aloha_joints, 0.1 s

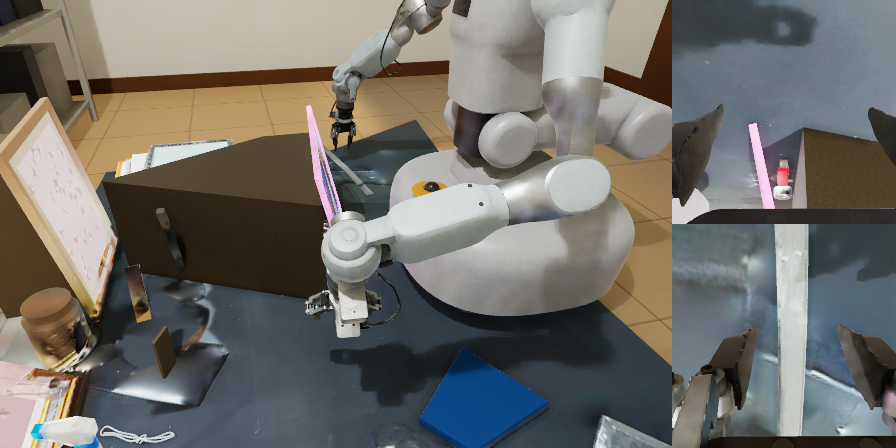R joints -69 31 15 44 128 -33 31, 173 -741 78, 3 -13 -99, -98 -19 0, 53. L joints 47 -60 -17 -70 -145 10 -80, 392 257 126, -5 -42 -90, 99 -12 0, 92. Camera 548 946 818, -17 -82 -54, -98 20 0
[0.821, -1.048, -0.298, -1.219, -2.532, 0.172, -1.399, 1.00, -1.198, 0.535, 0.255, 0.770, 2.240, -0.568, 0.545, 0.57]

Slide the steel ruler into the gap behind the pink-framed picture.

[0.821, -1.048, -0.298, -1.219, -2.532, 0.172, -1.399, 1.00, -1.135, 0.582, 0.216, 0.698, 2.157, -0.529, 0.493, 0.56]
